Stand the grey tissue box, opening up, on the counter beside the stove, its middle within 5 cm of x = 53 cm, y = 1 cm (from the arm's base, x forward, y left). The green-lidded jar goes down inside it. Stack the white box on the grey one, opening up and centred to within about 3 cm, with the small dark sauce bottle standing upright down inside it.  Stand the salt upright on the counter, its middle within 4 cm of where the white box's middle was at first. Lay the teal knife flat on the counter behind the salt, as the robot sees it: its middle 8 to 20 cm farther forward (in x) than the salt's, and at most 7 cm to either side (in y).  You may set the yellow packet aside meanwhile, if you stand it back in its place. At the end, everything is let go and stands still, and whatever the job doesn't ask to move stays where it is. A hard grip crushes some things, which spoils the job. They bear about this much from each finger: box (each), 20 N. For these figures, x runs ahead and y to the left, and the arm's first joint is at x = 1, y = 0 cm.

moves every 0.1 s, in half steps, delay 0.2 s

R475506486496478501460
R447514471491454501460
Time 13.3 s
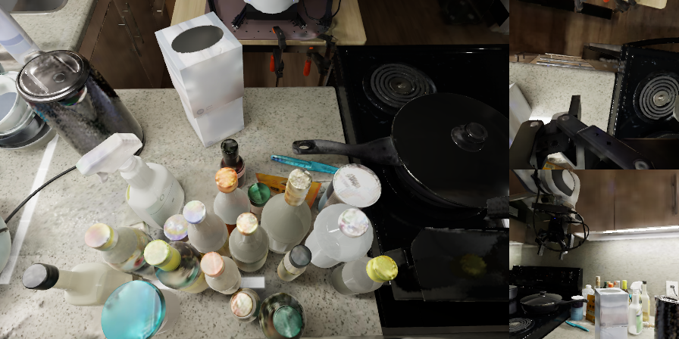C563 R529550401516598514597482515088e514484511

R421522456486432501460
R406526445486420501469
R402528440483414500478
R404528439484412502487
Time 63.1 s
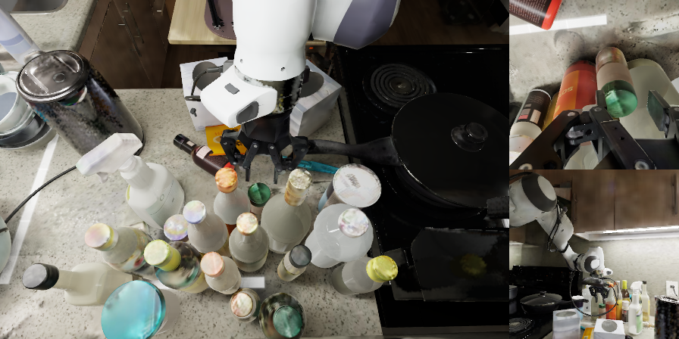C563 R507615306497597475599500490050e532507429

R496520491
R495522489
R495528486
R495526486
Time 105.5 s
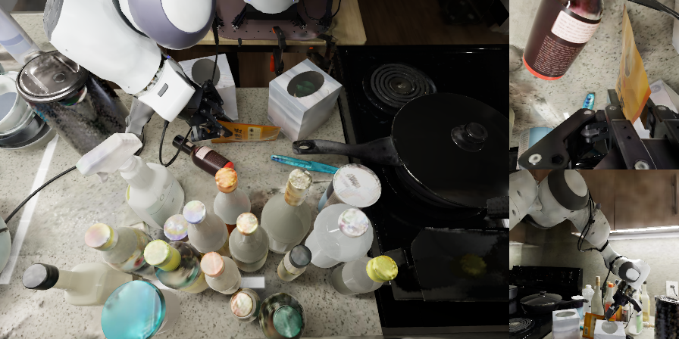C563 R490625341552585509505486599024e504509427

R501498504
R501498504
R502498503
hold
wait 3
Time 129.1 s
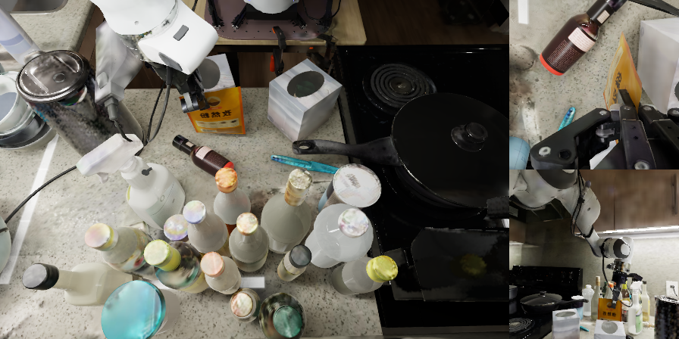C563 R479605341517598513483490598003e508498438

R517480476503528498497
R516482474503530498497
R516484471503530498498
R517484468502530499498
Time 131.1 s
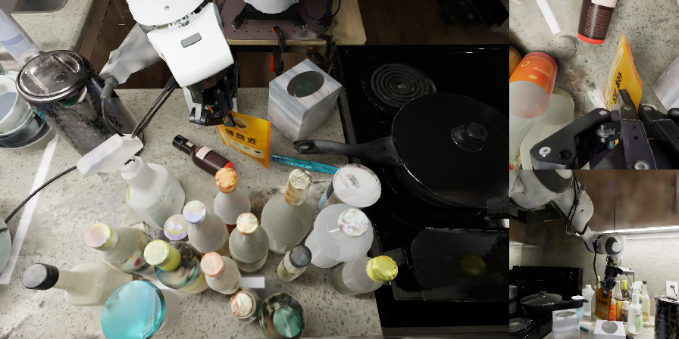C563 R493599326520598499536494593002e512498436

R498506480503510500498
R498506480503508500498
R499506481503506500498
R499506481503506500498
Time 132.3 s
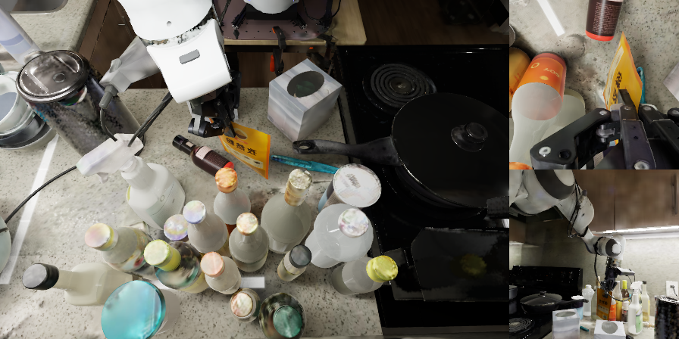C563 R493600322520598499541493591002e513501433

R501498504
R501498504
R501498504
R501498504
R501498504
R501498504
R501498504
R501498504
R501498504
R501498504
R501500504
R501500504
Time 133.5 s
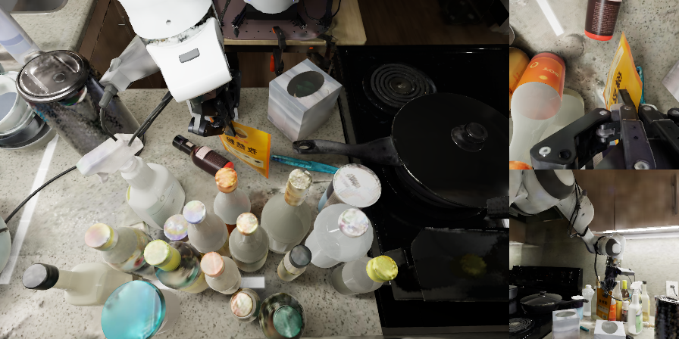C563 R493600322520598499540493591002e513501433

hold
hold
hold
hold
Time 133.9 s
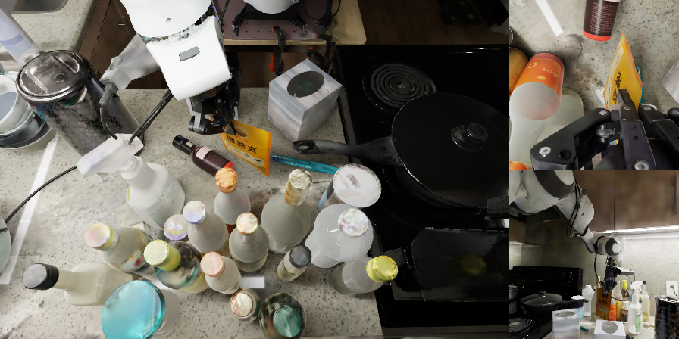C563 R493600323520598499541492591002e513500434

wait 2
R503502498
R508502497
R515504494496502501498
R523504491496504501498
R532506489493508500498
R538508485491510501498
R541512485493510500498
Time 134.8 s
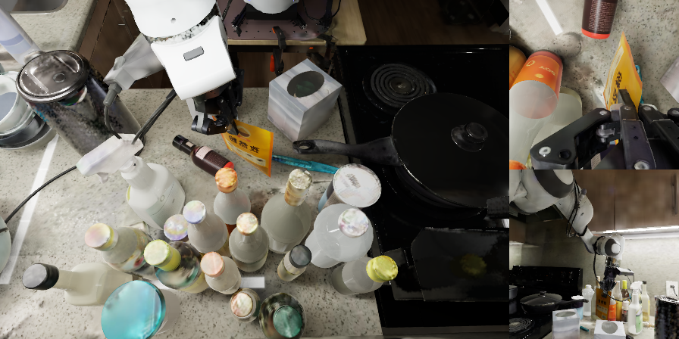C563 R496600323520598498541493591002e513500434

R541514485494510502498
R538518485496508501498
R537520483496508501498
R533522481497506500498
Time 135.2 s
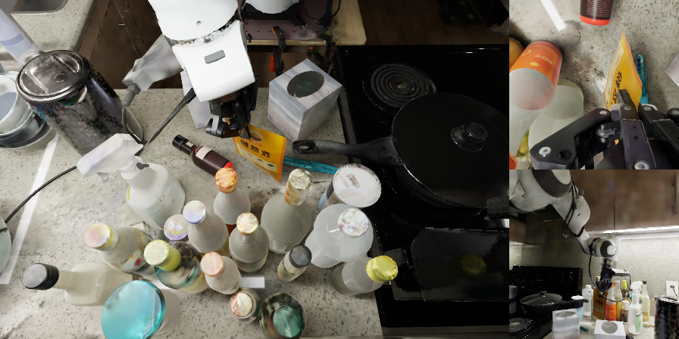C563 R501602321520598496544495590002e515499435

R531524478
R528528475498502501498
R527534468497500502498
R526540464497496502498
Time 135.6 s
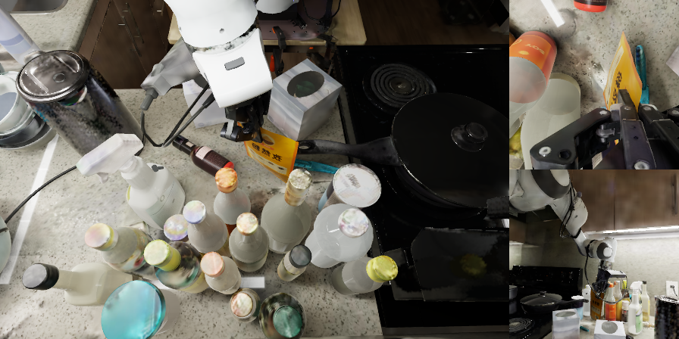C563 R507604321520598496544495589002e517500434

R525542460498494501498
R523540456498490501498
R521538450498488501498
R517534448498484501498
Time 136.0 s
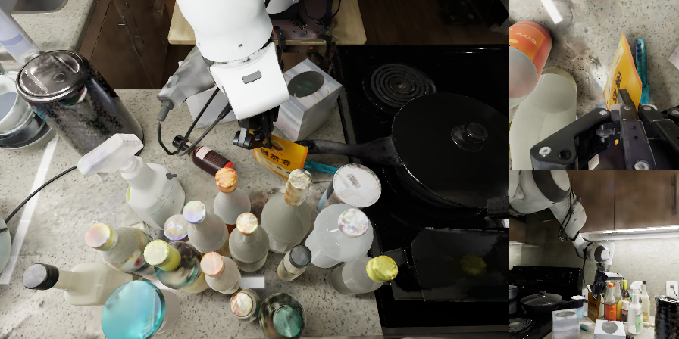C563 R510608320520598497543494590002e517502432

R513532449497482500498
R509528451500480500498
R507526455500478500498
R505524459502480499498
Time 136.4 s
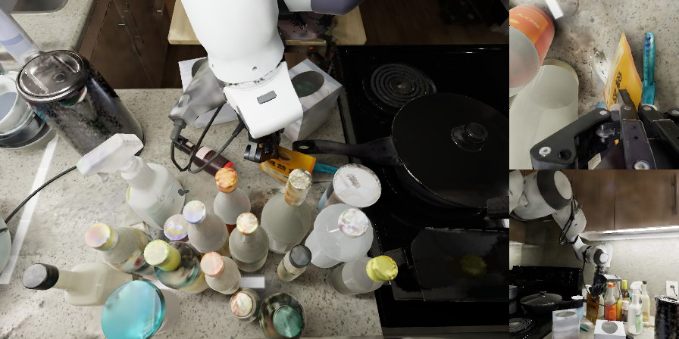C563 R514612315520598497536495593002e518505428

R505522462502482499498
R501520467502484499498
R498518470500486500498
R496518474500490500498
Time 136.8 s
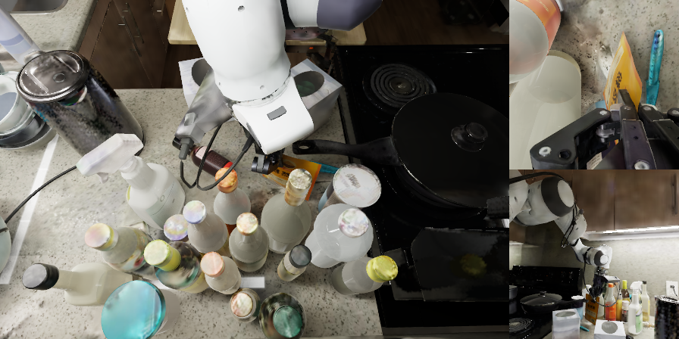C563 R515613312521598499530495595002e518508425

R495518479500492500498
R494518482500492500498
R494518482500494500498
R494516482
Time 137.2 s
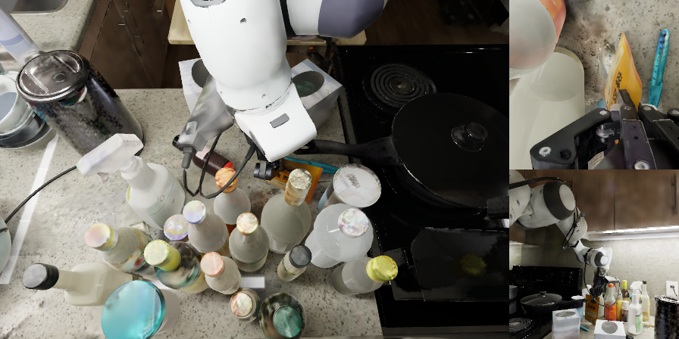C563 R515614312521598499528495596002e518510424

R494514482
R494512482
R494512482
R494512485
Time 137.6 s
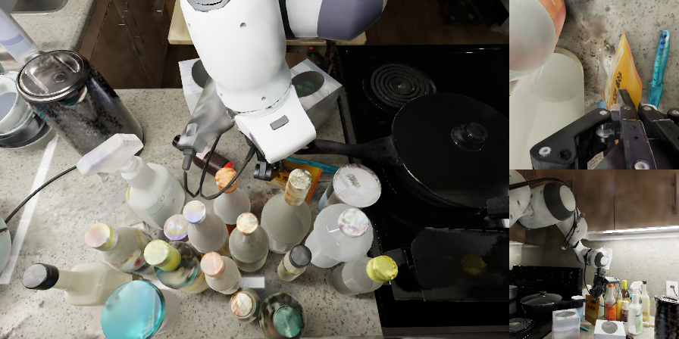C563 R515615311521598499528495596002e518511424

R496510491
R498504494
R499504498
R500504500
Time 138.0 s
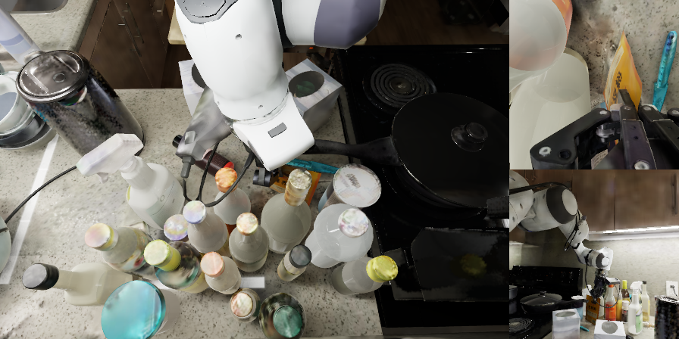C563 R515616309521598499526495596002e517512422

R500504503
R500504503
R500504503
R500502503
R500502503
R500502503
R500502503
R500502503
R500502503
R500502503
R500502503
R500502503
R500502503
R500502503
R500502503
R500502503
R500502503500500500514
R500502503500500500514
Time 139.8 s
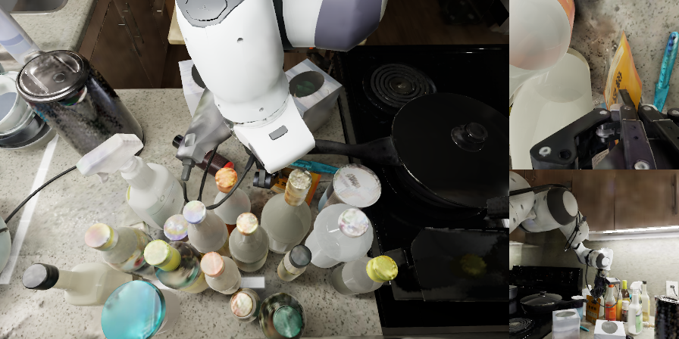C563 R515616309521598499526495596002e517513422

R500502503500500500512
R500496497
R501488492
R501486492
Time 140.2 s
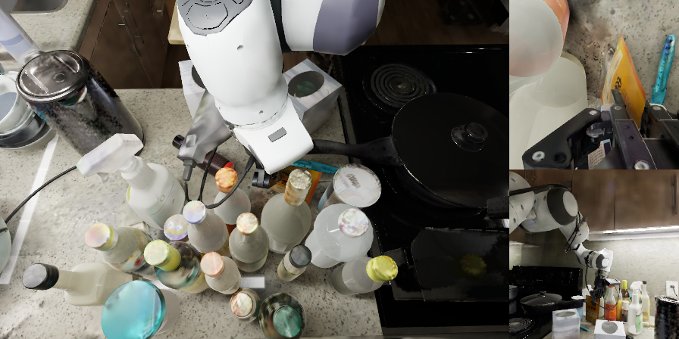C563 R514618311521598501526493596015e517513422

R503486493
R504486495
R502488496
R503492498
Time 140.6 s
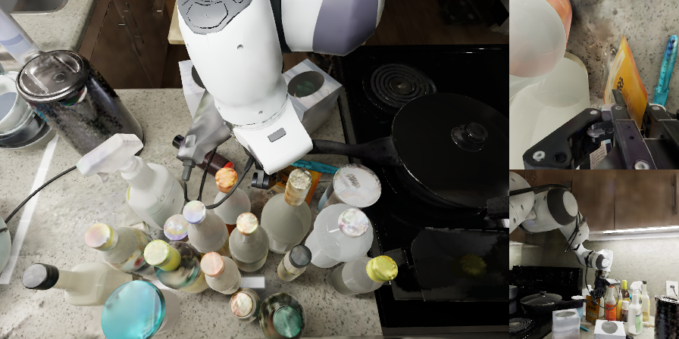C563 R514617309521598500526495596015e517513422

R503496500
hold
hold
hold
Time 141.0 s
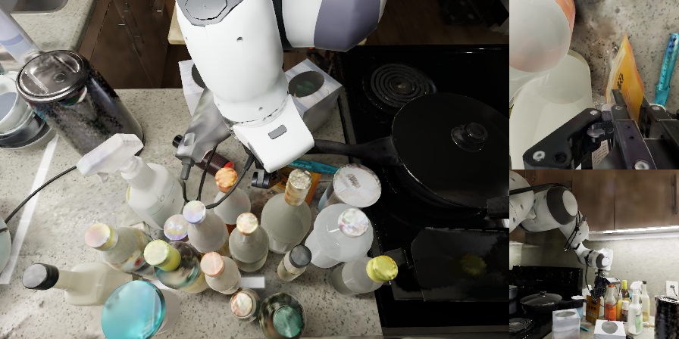C563 R514616309521598499526496597015e517512422

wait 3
R501498502
R501494502
R499490498498500501500
R499484496496498501500
R498480494494498502500
R494478492491496501500
R493476490491496501500
R492478489490496503500
R490480490490496503500
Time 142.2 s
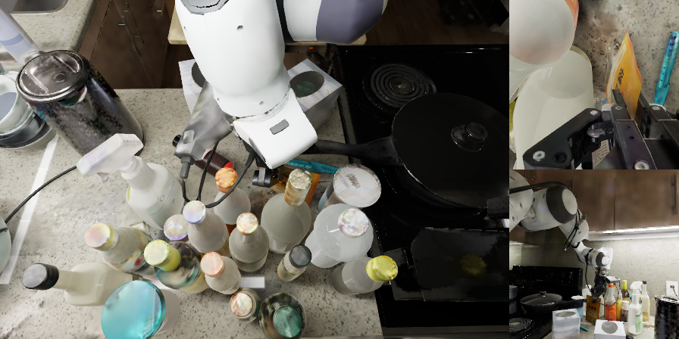C563 R514613308521598497524498597015e517511423

R487482489490496503500
R488486494491496504500
R488486494492498503500
R489486498492498503500
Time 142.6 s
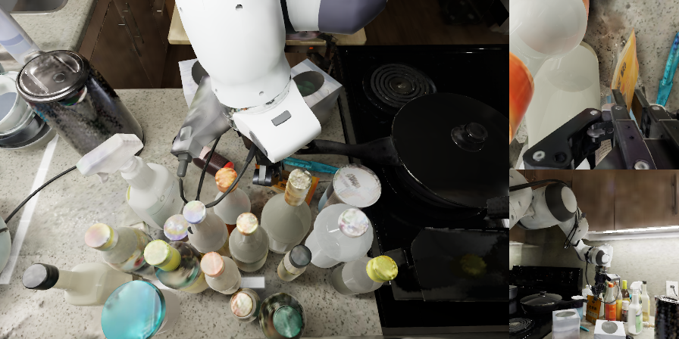C563 R514610306520598494521501598015e517510424

R490486500494500502500
R490482503
R492478506
R493474510
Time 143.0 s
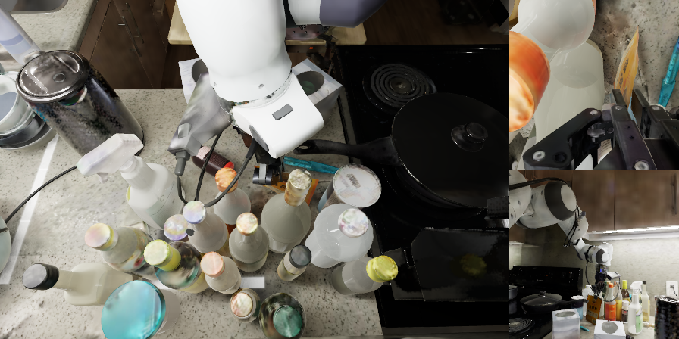C563 R514608305520598492521503598015e517510424

R495470514
R497468520
R499466526
R503464549492498503500
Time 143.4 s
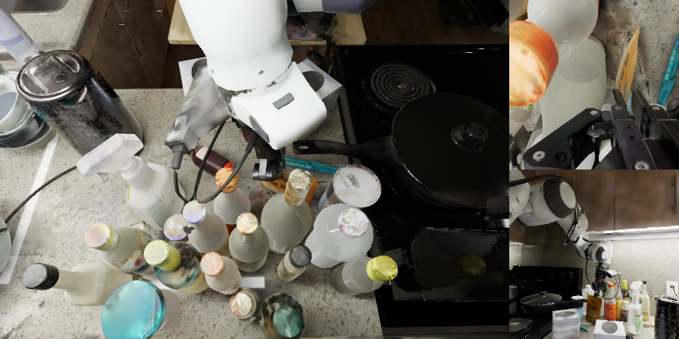C563 R514604305520597490521505598015e517507426

R506464570485494503500
R526472605487484512500
R548480635491476521500
R573490657495466528500
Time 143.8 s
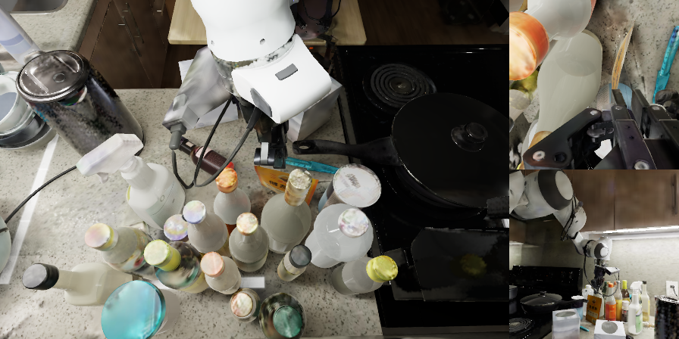C563 R516599312519597487516510598015e518500435

R591498664498462531500
R597506665498460531500
R594512661495462531500
R591516657492464530500
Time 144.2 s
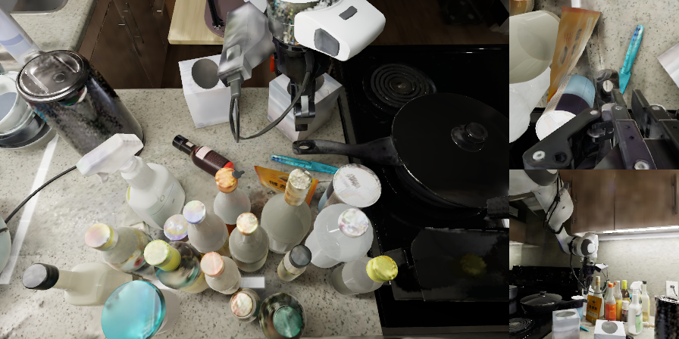C563 R528598330508599490496510599015e521491448

R588516653492464530500
R587518652491462529500
R586520647490462527500
R577532637489464525500
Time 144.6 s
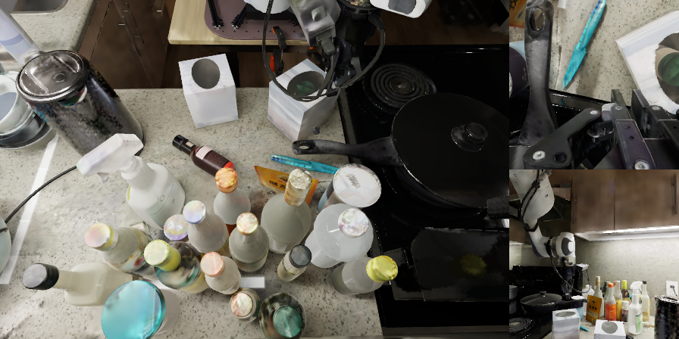C563 R543602352494599491472507596015e523485462

R567542627488464524500
R542562603489468523500
R522576582490472520500
R495594551491476519500
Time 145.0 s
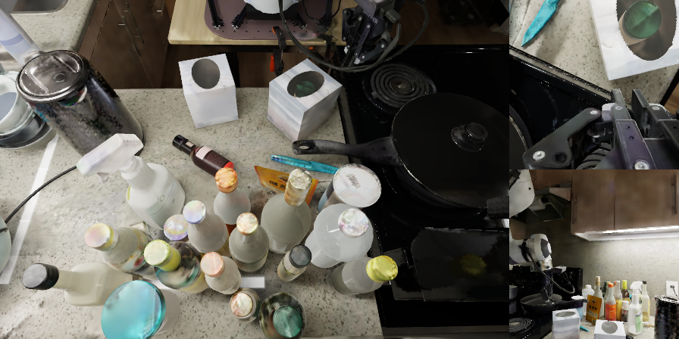C563 R555609372482597486451504587015e524482470

R477606529493478517500
R467606502495482514500
R462602481496488508500
R471586474497496502500
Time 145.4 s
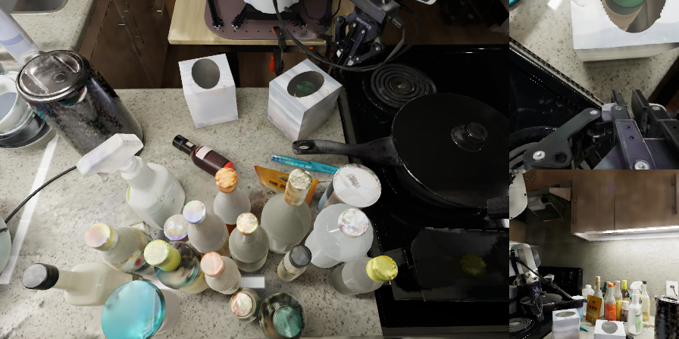C563 R553623380473594480438499579015e526483468

R481574474
R496562474495502496500
R503554473495502496500
R507538475495504496500
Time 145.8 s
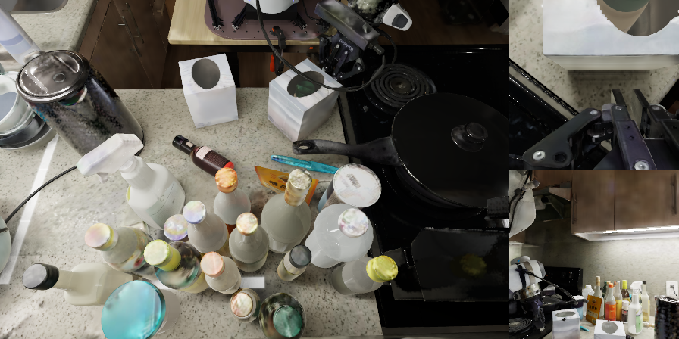C563 R548634380471594480436497576015e528486459

R506524478495504496500
R509514479495504496500
R508506480494504495500
R507504483494504495500
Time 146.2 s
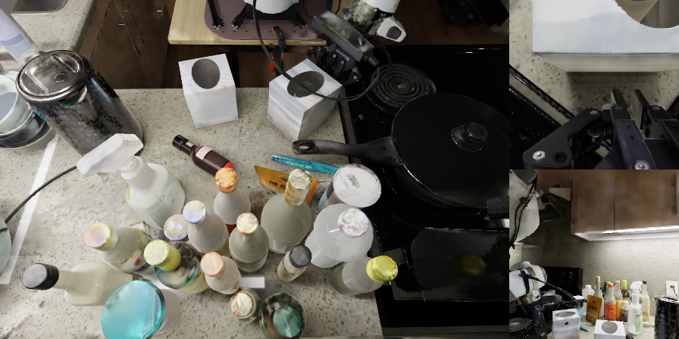C563 R547638379471594480436496576015e529488455

R507504483494504495500
R505506486
R503506490
R502504496
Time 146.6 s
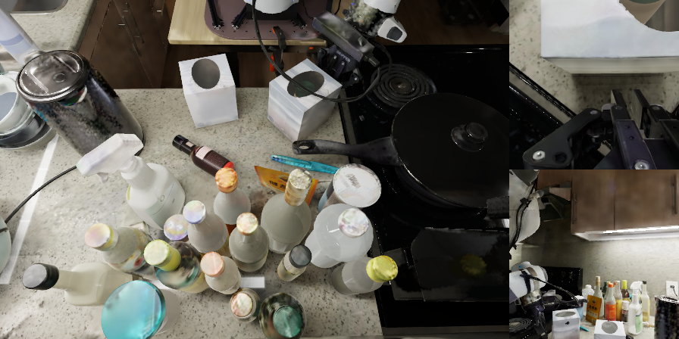C563 R548638377472594478436499577015e529488454

hold
hold
hold
hold
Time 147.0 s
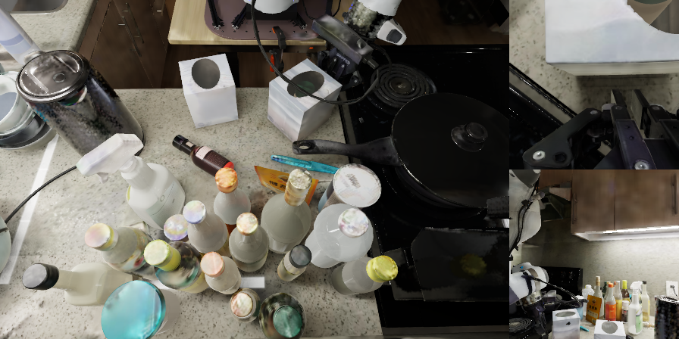C563 R548639377473594478437500578015e529489453

R496498498501498502540
R491500494501498502540
R487500489501498502538
R485500489501498502530
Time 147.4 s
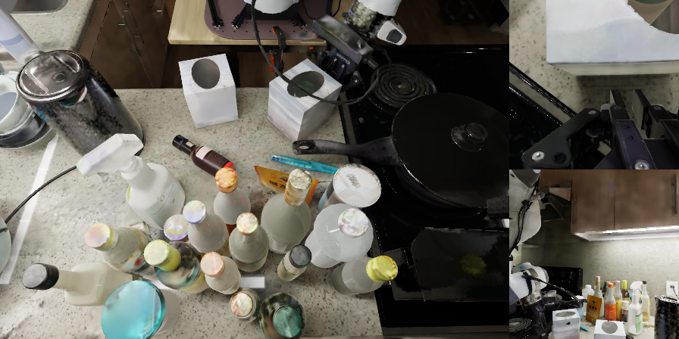C563 R548639376473594478437500578026e529489453

R482500488501496502521
R481502491501496502513
R478502494501490502505
R476502498503486500500
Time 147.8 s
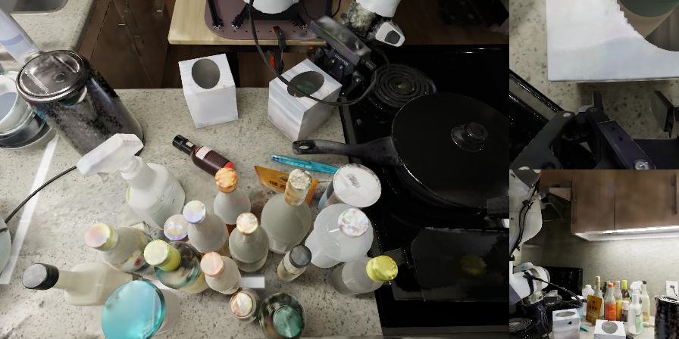C563 R546639375472593477437500578056e529489452

R473502500503482500500
R469502505503480500500
R467500509503478500500
R467500512504478499500
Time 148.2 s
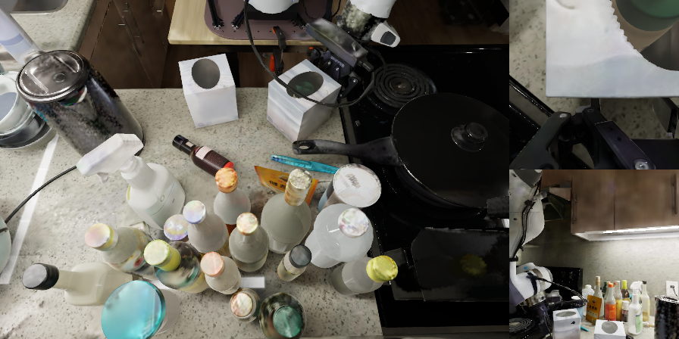C563 R544639373473593475433500574056e528489452

R467498512504480499500
R469496512503480500500
R474494512503482500500
R478492511503486500500
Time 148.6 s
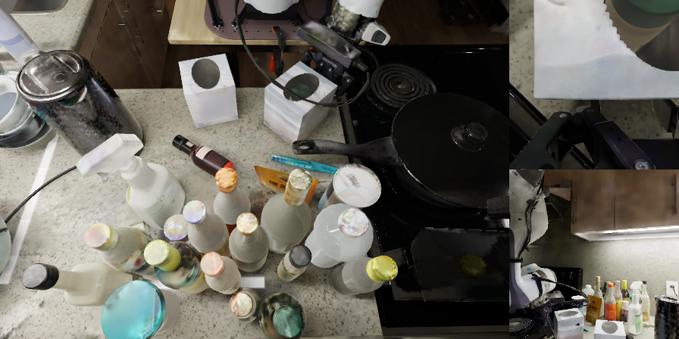C563 R540640374476593474427500569056e527489451

R484490512503490500500
R487490509501492502500
R490488510501492502500
R490488510501494502500
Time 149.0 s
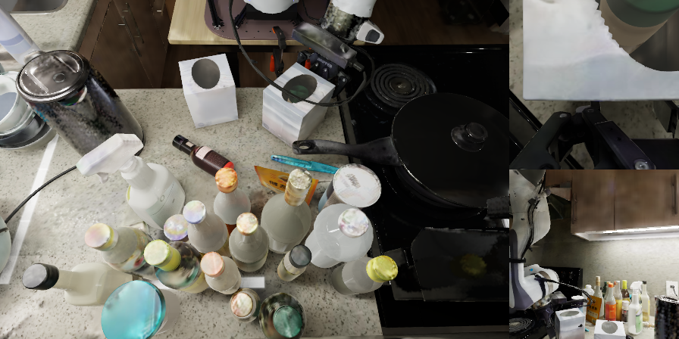C563 R539640374477593473425500566056e526489451

R490488510
R490488510
R491488509
R493490507
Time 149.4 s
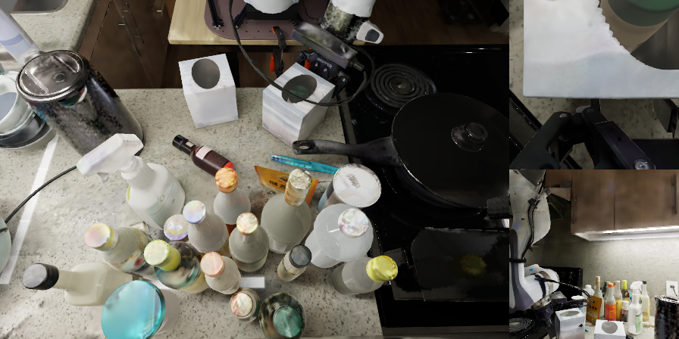C563 R538640374476593473424499565056e526489452

R496492505
R500496503
hold
R503504500
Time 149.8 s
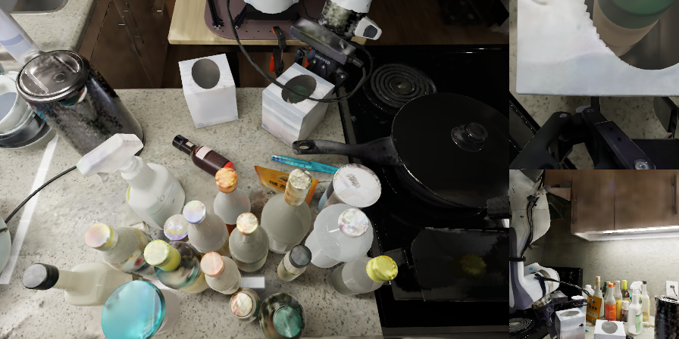C563 R537639375477593473423499563056e525488453

R503504500
R503504500
R503504500
R503504500
R503504500
R503504500
R503504500
R503504500
R502504499
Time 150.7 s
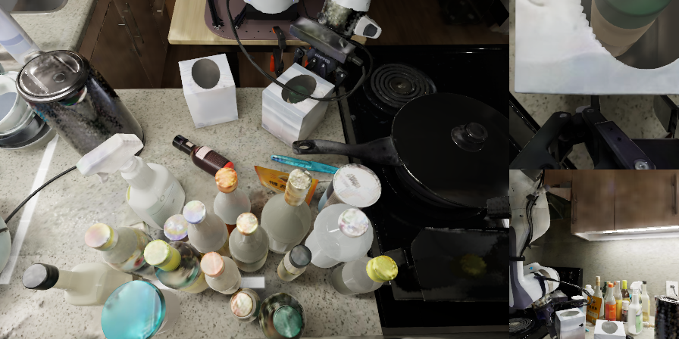C563 R537639375477593473423499564056e525488454

R503504498
R503504498
R503502498
R503502498
R502500496
R502500496
R502500496
R513484515499504498490
R526470533499508498490
R524450561495528494491
